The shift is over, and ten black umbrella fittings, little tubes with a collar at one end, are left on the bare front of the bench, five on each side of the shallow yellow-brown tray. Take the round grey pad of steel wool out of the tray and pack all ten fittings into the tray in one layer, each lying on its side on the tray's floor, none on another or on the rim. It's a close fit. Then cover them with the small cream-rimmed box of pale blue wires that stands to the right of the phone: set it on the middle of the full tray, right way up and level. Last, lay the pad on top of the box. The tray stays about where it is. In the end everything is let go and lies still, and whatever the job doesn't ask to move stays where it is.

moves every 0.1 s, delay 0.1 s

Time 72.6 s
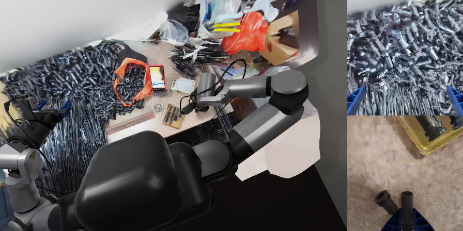C581 R535722297500600501443500582013e584610280 L372667291495559581600501506102e372656178

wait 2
R500492500
R500483500
R499475502
R498472502
R488479494501493500490
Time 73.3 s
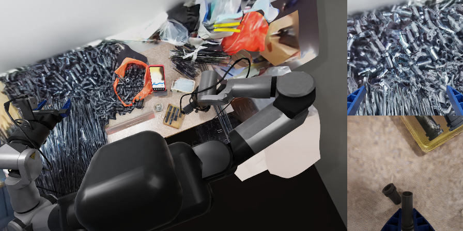C581 R536715296500600499443501582012e585608279 L372667291495559581600501506102e372656178

R478488487501486500490
R462496472499477501490
R453500463498471501490
R449501459498469500490
R451500461499469500490e450527538
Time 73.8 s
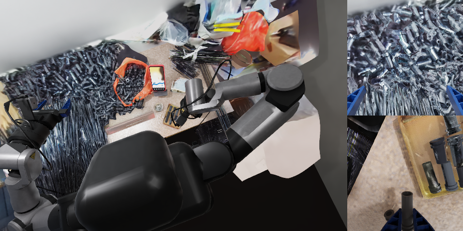C581 R519712282502600498416503554012e576611287 L372667291495559581600501506102e372656178

R463499472499477500490e459521526
R475500480499486501490
R489500492500494500490
R495499498
R498499501
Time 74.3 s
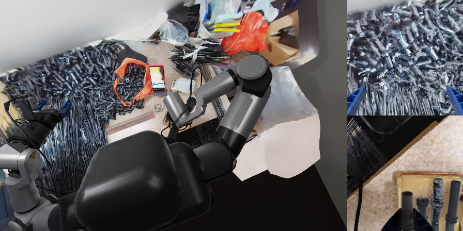C581 R508712273502600497406503533012e562618297 L372667291495559581600501506102e372656178

R499499501
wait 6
R500507500
R501514501
R502520498
R502521497
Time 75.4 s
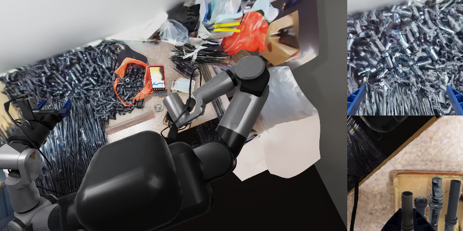C581 R508716275502600499406502533012e561619297 L372667291495559581600501506102e372656178

R502516496e496503502
R501510497e496498502
R500505500500499500514
R500503500499499500505
hold
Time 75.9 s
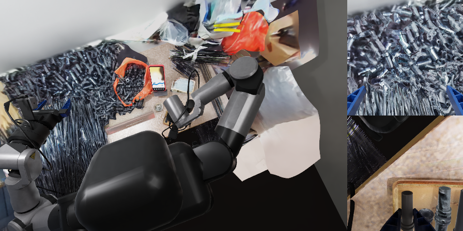C581 R508720274502600497405503532020e560621298 L372667291495559581600501506102e372656178

hold
hold
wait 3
R500492500
R500484500
R499476501
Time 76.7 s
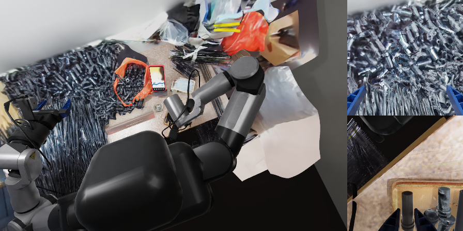C581 R508719273503600496406504533017e561620297 L372667291495559581600501506102e372656178

R499473502
R506480508502501501500
R515488514502501501500
R532497521502503501507
R544501529502505501507
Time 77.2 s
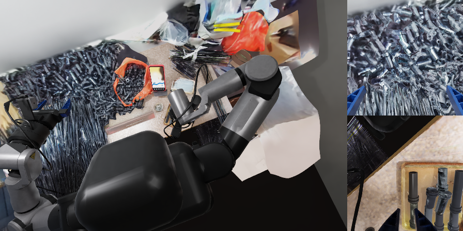C581 R514710278501600498406501533020e570611291 L372667291495559581600501506102e372656178

R552504530501506500505
R551504530501506501500
R538504521501505500500
R525503513501504499500
R510501505
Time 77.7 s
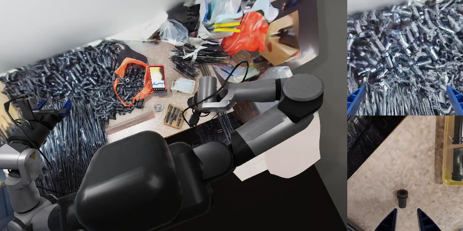C581 R534711290500600500408500539024e587605276 L372667291495559581600501506102e372656178

R504500501
hold
hold
R500509499
R500517499500501500500
R501523497
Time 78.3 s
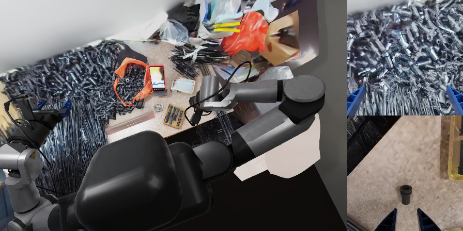C581 R535715291500600501408499540024e587606276 L372667291495559581600501506102e372656178

R501524497
R501518497
R500512498
R500506499499500500482
R500502499499500500482
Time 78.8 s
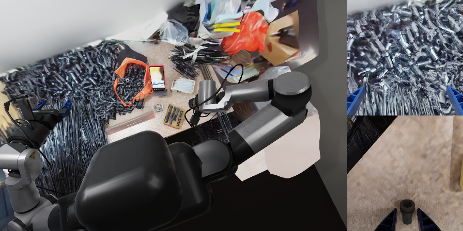C581 R536722291500600501409500540020e585609279 L372667291495559581600501506102e372656178

R500500499500500500491
R499500500500500500494
R500500499500500500494
R500500500500500500495
hold
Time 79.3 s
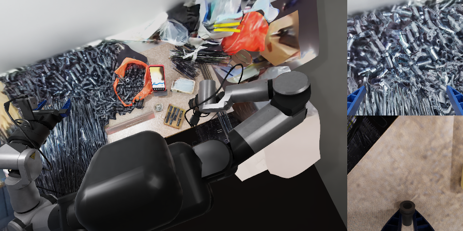C581 R536722291500600500409500541012e585609279 L372667291495559581600501506102e372656178

hold
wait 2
R500491500
R500482500
R498474502
R497472502
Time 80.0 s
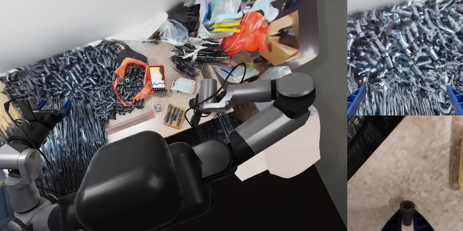C581 R536718290500600499409501541012e586608278 L372667291495559581600501506102e372656178

R484481496501499501490
R472490489501498501490
R454497476500495501490
R443500470501494500490
R439501466500493501490
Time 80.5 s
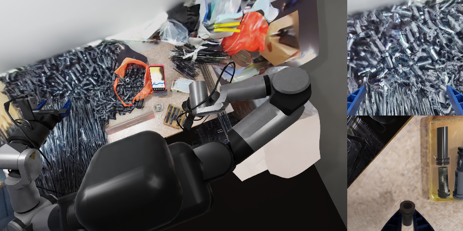C581 R523712284501600500408501540012e579609284 L372667291495559581600501506102e372656178

R440500467500493501490e435532541
R456500477500494501490e448523526
R469501484500496501490
R488500495
R495499499
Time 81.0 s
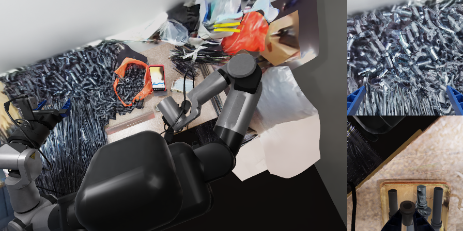C581 R501712271500600500406500533012e555619299 L372667291495559581600501506102e372656178

hold
hold
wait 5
R501507499499499500490
R503514498
R504520496
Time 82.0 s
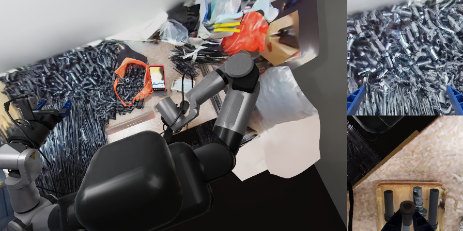C581 R501714272499600500405499532012e554620300 L372667291495559581600501506102e372656178

R503521496e493506502
R503516497e492500502
R503509500
R501504500500500499514
R500503499499500499505
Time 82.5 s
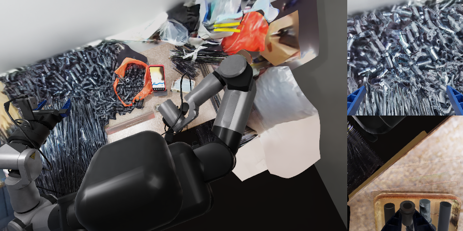C581 R502721271500600499405500532013e552622300 L372667291495559581600501506102e372656178

hold
hold
hold
hold
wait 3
R500490500
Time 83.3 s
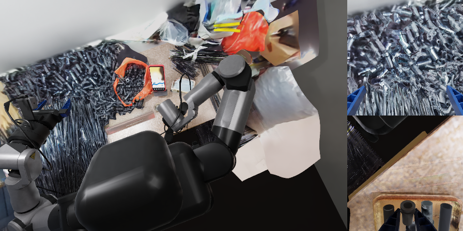C581 R502721271501600499405501532017e552621300 L372667291495559581600501506102e372656178

R500479500
R498472504
R498470506502499501500
R501470520502493502538
R504471533502487502538e526466486
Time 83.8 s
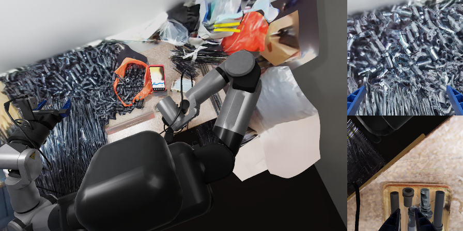C581 R503710271501600498404502529023e554615299 L372667291495559581600501506102e372656178

R504477535502490502524e522472487
R503483529503493501505
R502491516502497500500
R500496506
R499499502
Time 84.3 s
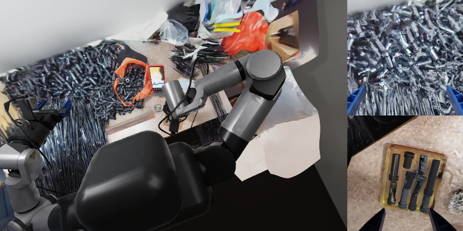C581 R504702282500600500401500515054e563605294 L372667291495559581600501506102e372656178

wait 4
R501500507500494501500
R503500513500488500500
R507502527500475500540
R510504538500463500540
R513505547500457500534
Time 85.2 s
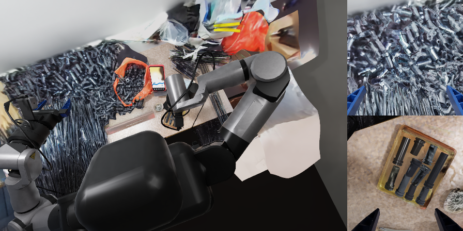C581 R506702292499600501403500478087e566605293 L372667291495559581600501506102e372656178

R514505551500453500514
R514506555500449500505
R516506559500445500500
R516506560500443500500e500514503
R516506562500442500500e497516506
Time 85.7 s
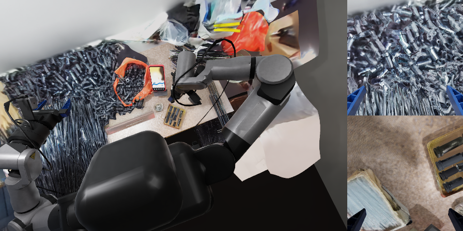C581 R511704313500600500442500418101e569607291 L372667291495559581600501506102e372656178

R513505550500453500500e495515506
R511504539500464500500e494512506
R507503522500481500500
R502502506499497500500
R500502499
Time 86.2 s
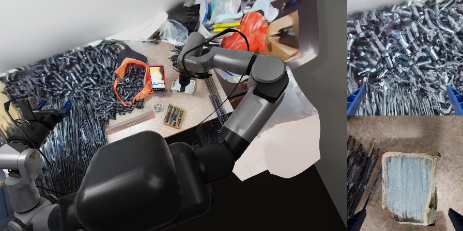C581 R514705327499600500485500401101e568610293 L372667291495559581600501506102e372656178

hold
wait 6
R500500499
R501500499500501500500
R503509498
R504518498501502499500
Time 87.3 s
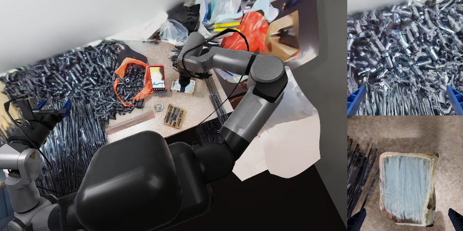C581 R514706327499600500485500401101e568611293 L372667291495559581600501506102e372656178

R504522497
R501520497
R501516499
R501514500
R501512500
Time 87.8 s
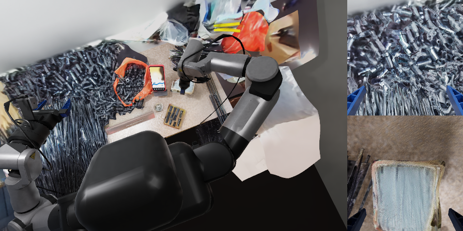C581 R515715327500600500483501401101e567614294 L372667291495559581600501506102e372656178

R501512499
R501510500
R501508500
R501505500500501500468
R501502500500501500468
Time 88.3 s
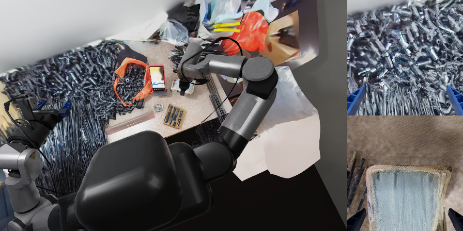C581 R515719326500600500483500401090e566616295 L372667291495559581600501506102e372656178

R501501501500500500480
R501501500500500500480
R501501500500500500480
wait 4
R500497500
R500493500
R501482500
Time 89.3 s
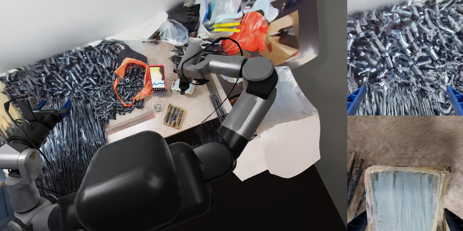C581 R515719326500600500483500401090e567616294 L372667291495559581600501506102e372656178

R499472502
R497470501501503501490
R496472498501506501490
R494481487501516500490
R491489477501525500490
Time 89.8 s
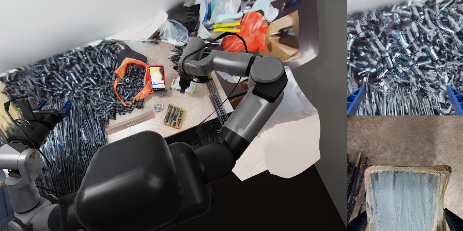C581 R515707324500600500469500405090e569611293 L372667291495559581600501506102e372656178

R490496468500531500490
R490499465500534500490
R489500463501535501490e503503499
R489501463501535501490e501505500
R490501462500535500490
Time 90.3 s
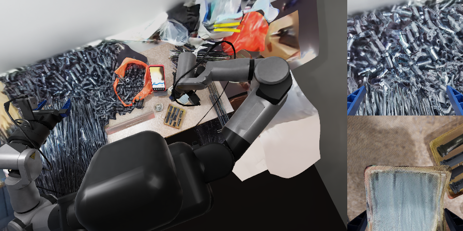C581 R510707306500600501417500444090e569610292 L372667291495559581600501506102e372656178

R489501462499535500490
R488501463500535500490
R488500464500535500490
R488500465500532501490
R489500467501531501490
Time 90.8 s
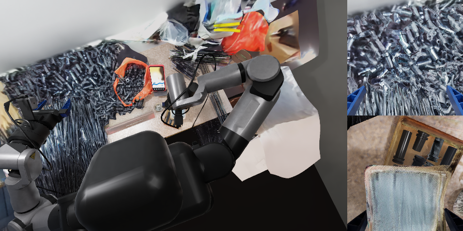C581 R505708289500600499400500503090e565612295 L372667291495559581600501506102e372656178

R492500476500521500490
R494500484500512500490
R497499494501506500490
R498499497
R499499501
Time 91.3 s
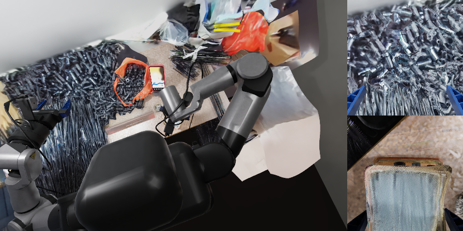C581 R503708280500600500405500532090e560615297 L372667291495559581600501506102e372656178

R499498501
R499498501
R499499501
R500499501
hold
R500502501
R501506500
R501507500
R501508498
R501508499e496496501
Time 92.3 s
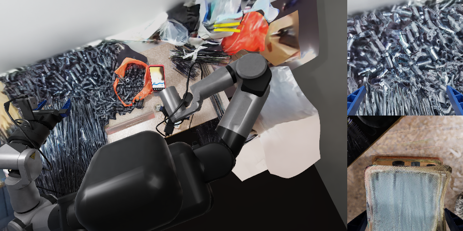C581 R502710281500600501405499531090e560615298 L372667291495559581600501506102e372656178

R501507498e496494501
R501506501
R500506501
R500506500
R500506499
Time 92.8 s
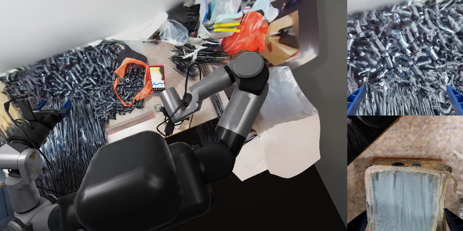C581 R502713281500600501405499531090e558615298 L372667291495559581600501506102e372656178

R500505499
R501504499e497496501
R501504499e496494501
R500500500
hold
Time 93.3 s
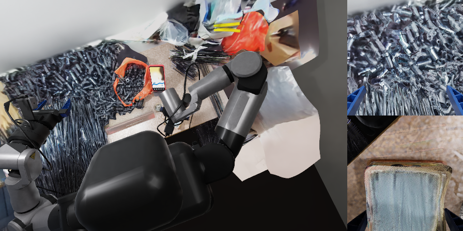C581 R502714280499600501405499531090e557614298 L372667291495559581600501506102e372656178

hold
hold
hold
R500501500500500500514
R500501500500500500513
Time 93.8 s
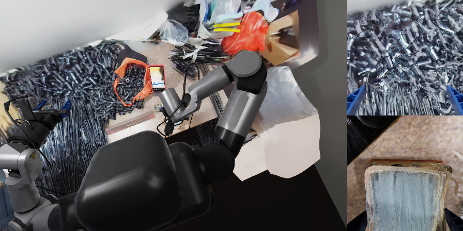C581 R502714280500600501405499531091e557614298 L372667291495559581600501506102e372656178

R500501500500500500510
hold
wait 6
R500491500
R500481500
R497475504
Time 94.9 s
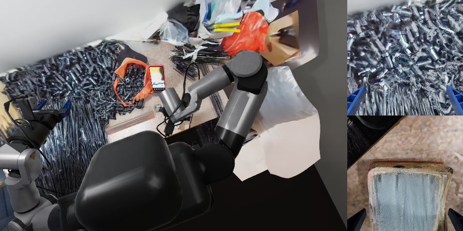C581 R503711280500600500405500532101e556613298 L372667291495559581600501506102e372656178

R496475505
R481488515501498501466
R468501524501496501466
R455510532500495500479
R448513535500495500500
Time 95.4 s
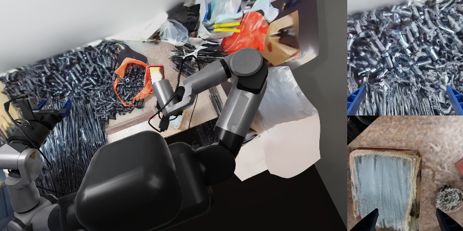C581 R492708288500600500404500527068e551611299 L372667291495559581600501506102e372656178

R458510529501497501500
R473506518
R488502508
R495499502
hold
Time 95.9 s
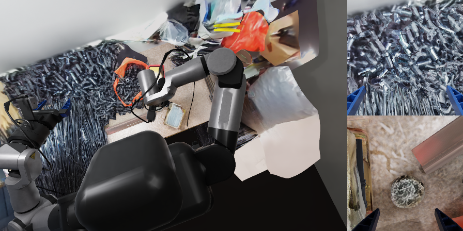C581 R480711297499600500403499524068e539615302 L372667291495559581600501506102e372656178

hold
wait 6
R500500500500499500500
R500500499
R500506497
R499511496
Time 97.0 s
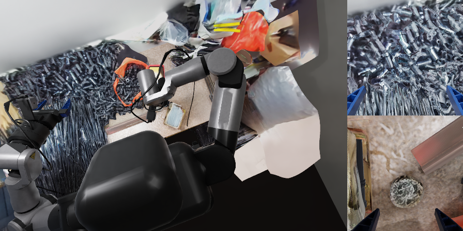C581 R479711297499600501403499523068e539615302 L372667291495559581600501506102e372656178

R501520495
R501525497
R502523498e494510501
R502519498
R502513499
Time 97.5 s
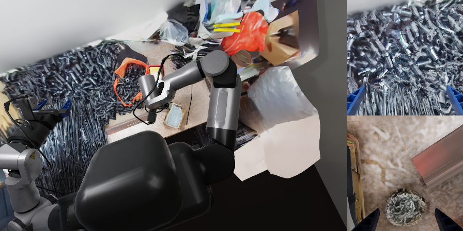C581 R479720295499600501403499523068e537619302 L372667291495559581600501506102e372656178

R502509499
R501505500499500499466
R501503500499500499466
R501502499500500500479
R501501499500500500495
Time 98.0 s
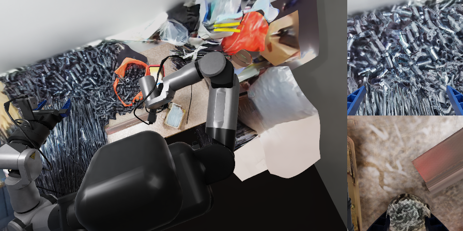C581 R479722295499600500403499523038e536620303 L372667291495559581600501506102e372656178

R502501499
hold
R501501500500500500506
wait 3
R500491500
R500482500
R498467502
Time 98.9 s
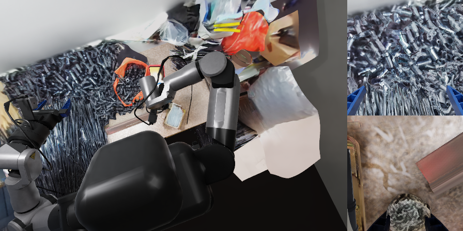C581 R480721295500600499403500523038e537619302 L372667291495559581600501506102e372656178

R497458502
R498463502
R501472500
R517484490
R530491482
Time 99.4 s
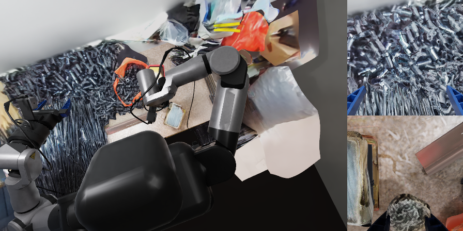C581 R482706294500600500403500524038e542611301 L372667291495559581600501506102e372656178

R543497473
R550500468
R539500474
R525500483
R510500494
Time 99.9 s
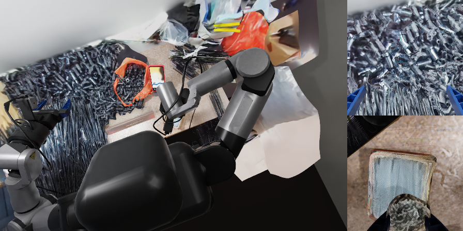C581 R501705282500600500403500523038e557607297 L372667291495559581600501506102e372656178

R504500498
hold
hold
hold
R499504500
R499509500
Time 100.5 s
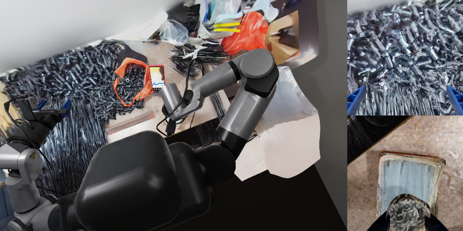C581 R502705281499600500403499523038e559608297 L372667291495559581600501506102e372656178

R499513498
R499514499
R500510499
R501505499
R500502500500500500524
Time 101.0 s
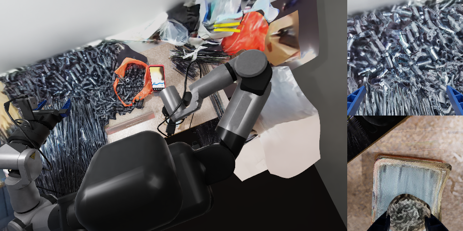C581 R502710281500600500403499523038e558610298 L372667291495559581600501506102e372656178

R499502500500500500524
R499501500500500500514
hold
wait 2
R500493500
R500486500
